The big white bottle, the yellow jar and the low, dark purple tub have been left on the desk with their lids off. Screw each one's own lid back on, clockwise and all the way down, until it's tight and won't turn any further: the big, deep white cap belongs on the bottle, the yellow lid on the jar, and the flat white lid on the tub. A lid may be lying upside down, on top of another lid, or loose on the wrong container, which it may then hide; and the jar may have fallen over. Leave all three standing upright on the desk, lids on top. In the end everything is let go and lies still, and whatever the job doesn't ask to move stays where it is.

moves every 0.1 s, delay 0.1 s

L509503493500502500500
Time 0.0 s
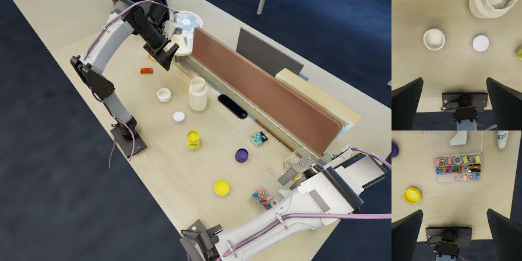C559 R576643283533589532563505422087 L463645425536590525561498421087

L518505486499504501500
L528508479499505501500
L532510477499505500500
L533513477499504501500
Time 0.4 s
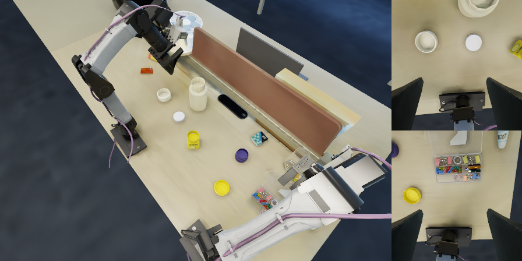C559 R576643283533589532563505422087 L470646419538590522554497416087

L522511486
L522510486499500501500
L525511483500501501500
L532513477500503501500
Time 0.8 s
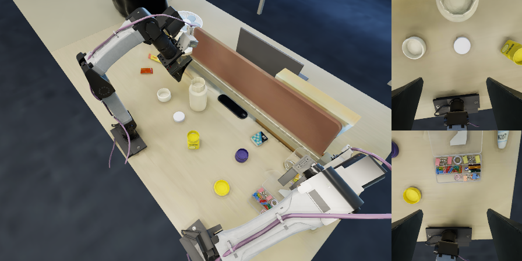C559 R576643283533589532563505422087 L478649413539590518549496413087

L523511484
L523511485500501502500
L526510483500502501500
L533511477500504501500
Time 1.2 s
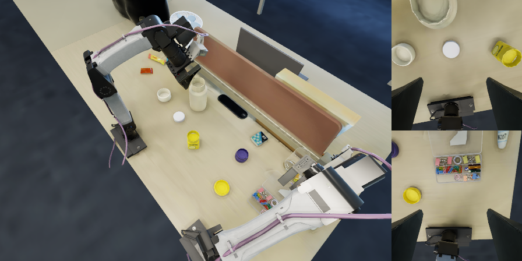C559 R576643283533589532563505422087 L487653406538591515544496410087

L525507484
L526505484501501499500
L530503483502501497500
L536504477502503497500
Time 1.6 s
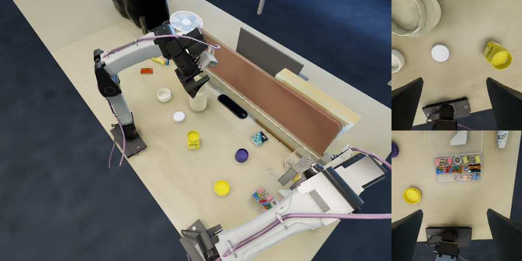C559 R576643283533589532563505422087 L494657398536593511539496408087

L527502484502502498500
L526503484502501497500
L528503481502502496500
L533506475502503496500
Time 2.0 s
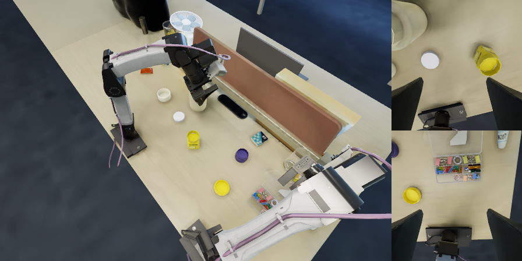C559 R576643283533589532563505422087 L503661391536593510534496406087

L525505482501502497500
L524507482501502497500
L526508480501502496500
L530513473501503496500
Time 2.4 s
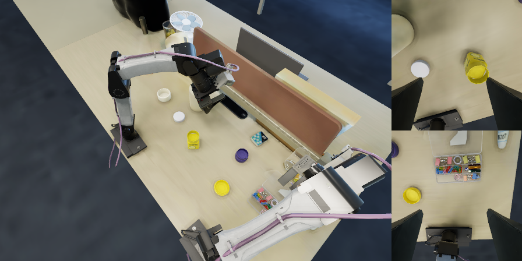C559 R576643283533589532563505422087 L510665384538592508529496404087

L522511480
L521512481501502499500
L525512479502502498500
L531514473502504497500
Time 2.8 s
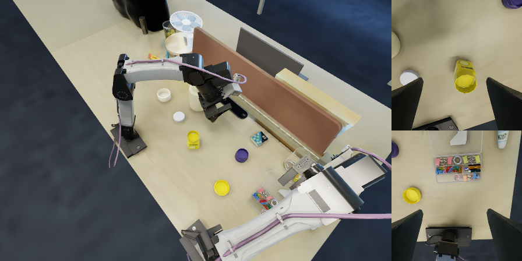C559 R576643283533589532563505422087 L517670376539592506525496403087

L525508480501502497500
L527504482501502497500
L533501480501502496500
L538505474501503496500
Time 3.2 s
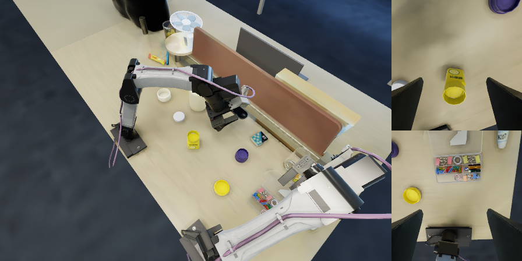C559 R576643283533589532563505422087 L524674369540592504520496402087

L527506480501502498500
L526508482502502499500
L530507481502502498500
L536509476502503497500
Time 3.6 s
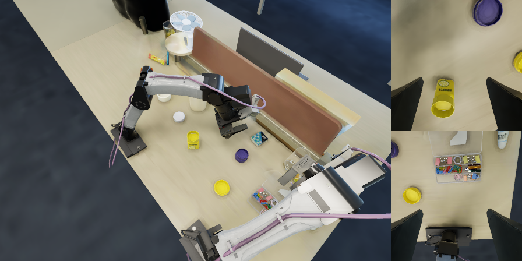C559 R576643283533589532563505422087 L533678362540592503515496401087

L525509481501502498500
L523514482501502499500
L525516482501502498500
L528519479502503498500
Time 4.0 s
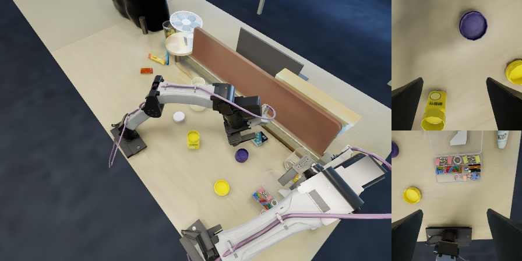C559 R576643283533589532563505422087 L542682355540591501511497401087

L520518482502503499500
L516519487
L514515492
L515513494501501497500
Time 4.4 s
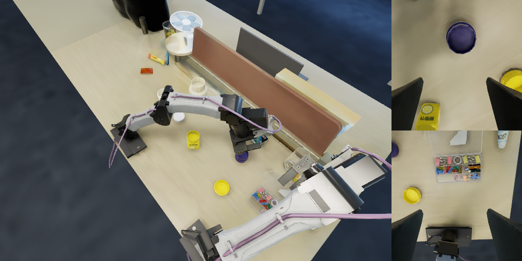C559 R576643283533589532563505422087 L547689350540592500508497400087

L512515494
L511515494
L510508494
L508506495
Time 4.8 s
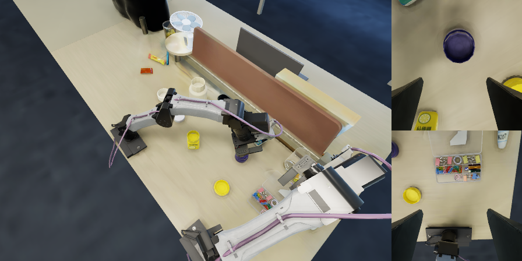C559 R576643283533589532563505422087 L549694349539592500508497400087

L508507497
L507510498
L504514498
L502516499
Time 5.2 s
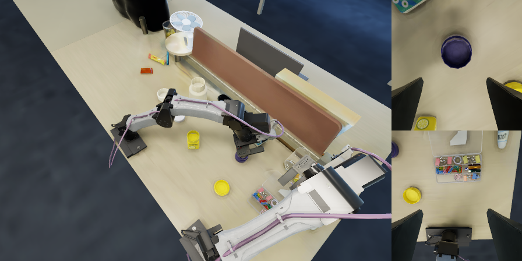C559 R576643283533589532563505422087 L551695348542591500507496400087

L502512499
L502509499
L502507499
L501507499
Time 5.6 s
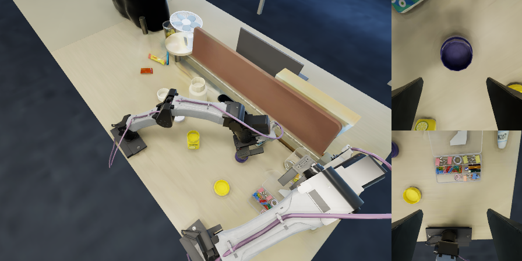C559 R576643283533589532563505422087 L552697348542591500507497400087

L501507499
L501507499
L502505499
L502505499
L501505499
L501505499
L501505499
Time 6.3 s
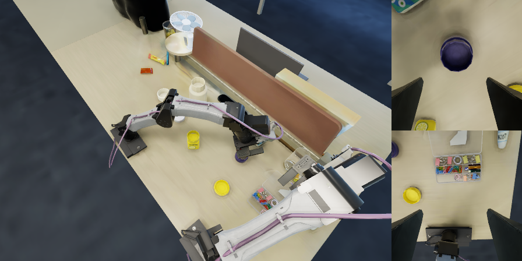C559 R576643283533589532563505422087 L552697348542591500507497400087

L501504499
L501504499
L501504499
L501504499
L501504499
L501504499
L501504500
L501502500
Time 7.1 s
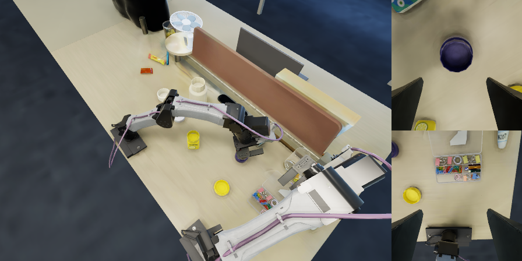C559 R576643283533589532563505422087 L552698348541591501507498400087

hold
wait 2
L502509499
L503519498
L501525498
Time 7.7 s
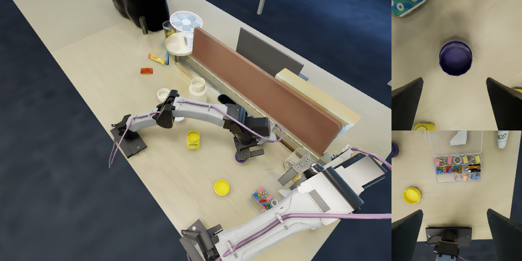C559 R576643283533589532563505422087 L553699348543590501507497400087

L499523499
L501518500
L500516501
L500514501
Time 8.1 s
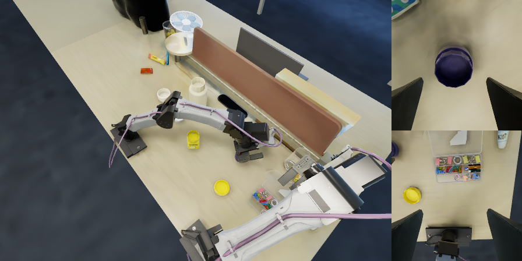C559 R576643283533589532563505422087 L554706347543590501507498400087

L499513501
L500513502
L499512502
L499512502
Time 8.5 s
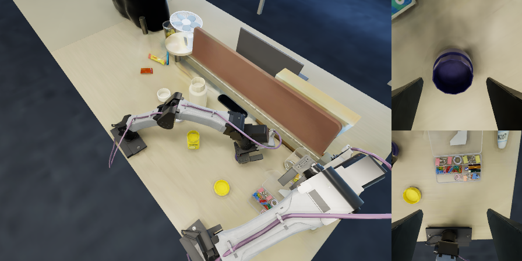C559 R576643283533589532563505422087 L555709347543590501507498400087

L499512502
L499510502
L498507502
L498505502
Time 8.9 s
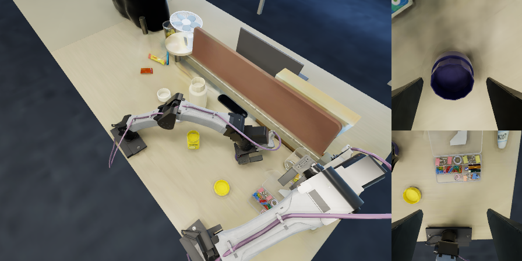C559 R576643283533589532563505422087 L555712347542591501507498400087

L499504502
L499504502
L499504502
L499503502
L499502502
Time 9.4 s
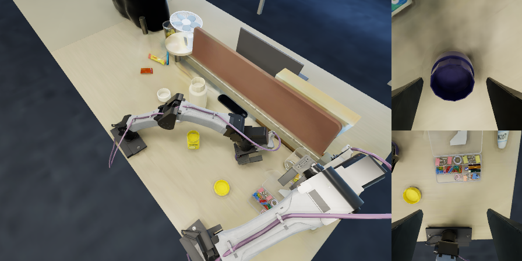C559 R576643283533589532563505422087 L555712347542591501507498400087

L499502502
L499502502
L499502502
L499502502
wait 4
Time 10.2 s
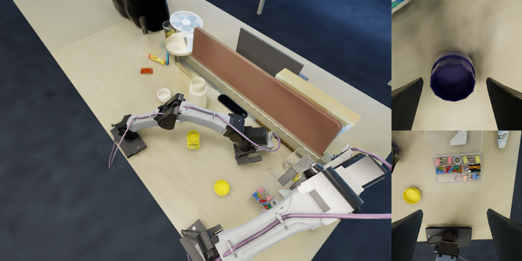C559 R576643283533589532563505422087 L554713347541591501507498400087

L500499500500500500460
L501499499500500500460
L500499500500500500460
L501499500500500500460
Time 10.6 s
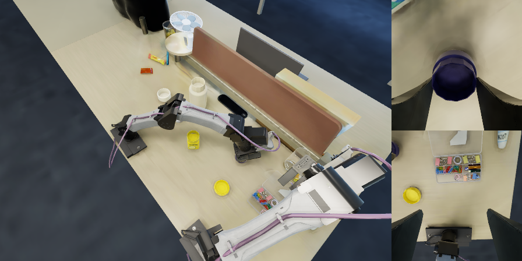C559 R576643283533589532563505422087 L554713347541591501507498400058

L501499500500500500460
L501499500500500500460
R496502507504498500500 L501494500
R492504513508496500500 L501489499
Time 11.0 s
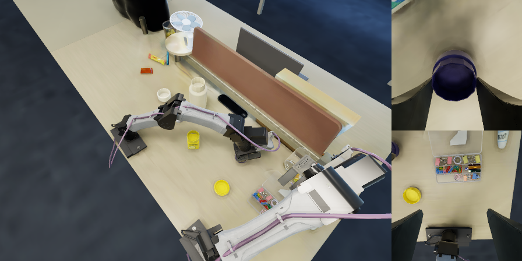C559 R576643283532589532563505422087 L554713347541591501507498400058

R485505525515493501500 L501478499
R476501534521489501500 L503468499
R471499539524488502500 L502455500495497495490
R470499540524488503500 L500447501492494493490
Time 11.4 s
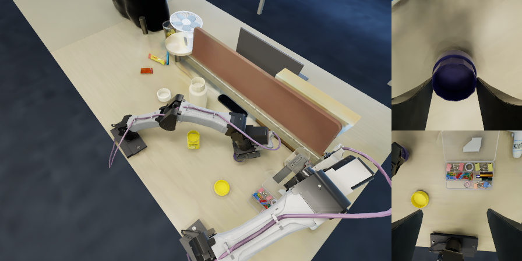C559 R574648290529585544568514428087 L552710348537593502507500400058

R475498531519490504500 L497451501492494494490
R474499530519490504500 L492439503487490493490
R475498532521490503500 L486430504482487491490
R475497527518491503500 L486435502483487492490
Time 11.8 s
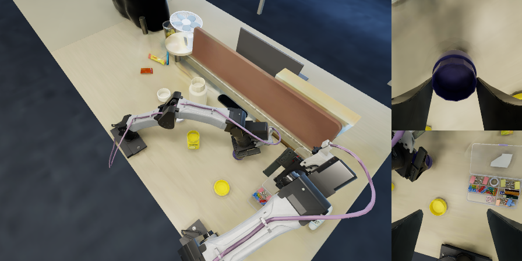C559 R569650300523575562574527439087 L549705349536593500513495401058

R472497527520490504500 L483437501481486492490
R471498530522489504500 L477444500478485494490
R466500532524487505500 L470448500476483497490
R463499532525486506500 L470446500474482496490
